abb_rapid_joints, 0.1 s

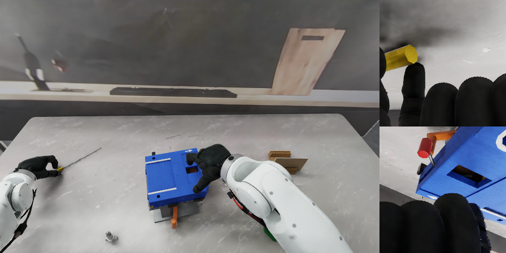R joints -81 -62 59 -114 -69 -4 40, 432 -43 166, -11 46 -88, -97 -22 0, 71, tips -26 -104 192, -9 -198 204, 2 -129 114, 45 -151 89, 21 -128 75. L joints 72 -54 -82 -45 55 -4 2, 550 519 14, 39 -39 -83, 72 69 1, 25, tips -23 143 204, -22 168 192, -16 130 115, -2 131 104, 11 127 98. Camera 86 -10 711, 72 0 -70, 1 -100 1
T_ROB_R: MoveAbsJ [-80.8,-62.4,59.4,-114.2,-69.3,-3.5,39.7], vmax, fine, tool0;
T_ROB_R: g_MoveTo 71.2;
T_ROB_R: Set_thumb [-26.4,-104.5,192.3];
T_ROB_R: Set_index [-9.4,-198.2,204.5];
T_ROB_R: Set_middle [2.0,-129.4,113.8];
T_ROB_R: Set_ring [44.7,-150.8,88.9];
T_ROB_R: Set_little [21.0,-127.6,74.9];
T_ROB_L: MoveAbsJ [71.6,-53.7,-81.9,-45.3,55.3,-3.7,2.2], vmax, fine, tool0;
T_ROB_L: g_MoveTo 24.9;
T_ROB_L: Set_thumb [-22.8,142.7,204.4];
T_ROB_L: Set_index [-21.9,167.5,191.8];
T_ROB_L: Set_middle [-16.1,130.4,115.4];
T_ROB_L: Set_ring [-2.1,131.3,104.1];
T_ROB_L: Set_little [11.4,127.2,97.5];

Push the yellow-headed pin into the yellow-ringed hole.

T_ROB_R: g_MoveTo 73.0;
T_ROB_R: Set_thumb [-26.0,-104.6,192.3];
T_ROB_R: Set_index [-9.1,-197.9,204.4];
T_ROB_R: Set_middle [2.0,-129.4,113.9];
T_ROB_L: MoveAbsJ [71.0,-54.2,-81.6,-45.0,55.6,-3.3,2.2], vmax, fine, tool0;
T_ROB_L: g_MoveTo 14.0;
T_ROB_L: Set_thumb [-18.4,147.6,201.9];
T_ROB_L: Set_index [-19.0,163.2,189.6];
T_ROB_L: Set_little [11.4,127.2,97.4];
